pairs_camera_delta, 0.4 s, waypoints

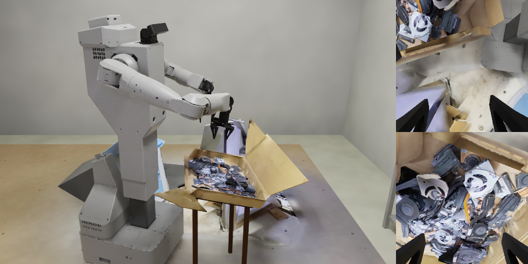R 128 31 2022, -17 98 11, 89 10 44, 80. L 48 -66 2156, -7 100 -6, -99 -6 16, 63. Camera 914, 0 -94 -34

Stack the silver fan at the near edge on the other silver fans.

R: position x=-2 y=+1 z=+1 rotation rx=+0.3 ry=-0.2 rz=+0.1 grip=+1 | L: position x=+0 y=+0 z=+0 rotation rx=+0.2 ry=+0.1 rz=+0.2 grip=+1
